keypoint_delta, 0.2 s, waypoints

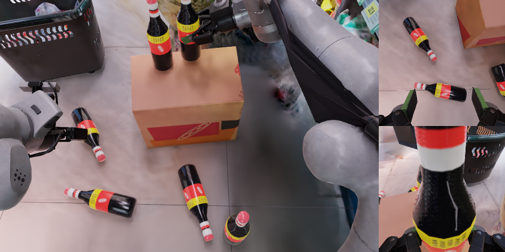R -38 587 712, -90 42 12, 13 -1 99, 65. L -344 609 353, 3 89 46, 100 -2 -2, 88. Camera 987, -4 85 52, 100 5 0

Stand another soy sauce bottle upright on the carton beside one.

R500500497505502540495502462
